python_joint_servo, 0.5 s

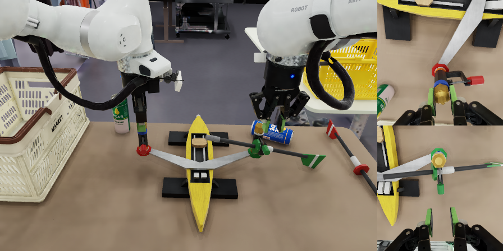R joints 10 -5 11 -118 1 114 17, 490 -208 195, -1 0 -100, 10 -100 0, 33. L joints -19 15 -8 -101 2 117 51, 570 130 139, 1 0 -100, -98 -22 -1, 25. Camera -93 -8 585, 83 1 -56, 2 -100 2
right.servo_j([0.175, -0.090, 0.199, -2.067, 0.023, 1.987, 0.288])
right.gripper.move(0.033)
left.servo_j([-0.332, 0.257, -0.131, -1.759, 0.037, 2.034, 0.890])
left.gripper.move(0.025)

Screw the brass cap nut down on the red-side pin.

right.gripper.move(0.032)
left.servo_j([-0.326, 0.258, -0.138, -1.760, 0.039, 2.033, 0.890])
left.gripper.move(0.041)
